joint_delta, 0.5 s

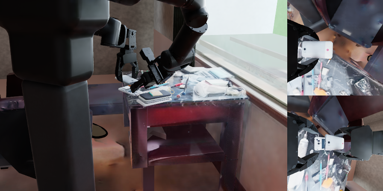R joints 104 -149 -54 -76 -71 -9 10, 485 -18 30, 28 72 -64, 93 -36 0, 77. L joints -65 15 -85 -68 162 -29 76, 514 60 54, 0 0 -100, 91 -41 0, 71. Camera -676 -669 484, 83 44 -34, 47 -88 0

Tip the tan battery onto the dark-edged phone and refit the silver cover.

R481523504466503507494499 L513487503525499491485487
